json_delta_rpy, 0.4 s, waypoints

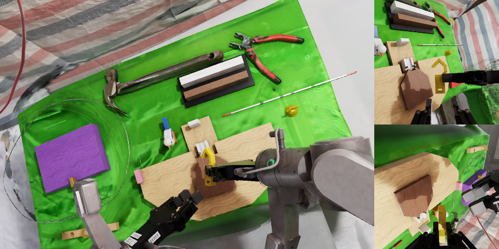R 307 -27 120, 23 67 -71, 9 71 70, 11. L 270 28 141, 40 -73 -56, -24 -67 71, 32. Camera 278 -105 713, 21 16 -96, -29 -93 -22

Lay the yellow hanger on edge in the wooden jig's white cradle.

{"right": {"position": {"x": 36.4, "y": 11.2, "z": -12.4}, "rotation": {"roll": -22.8, "pitch": 6.2, "yaw": 5.0}, "grip": 0.00}, "left": {"position": {"x": 13.1, "y": 70.6, "z": 14.5}, "rotation": {"roll": 0.0, "pitch": 0.0, "yaw": 0.1}, "grip": 0.46}}
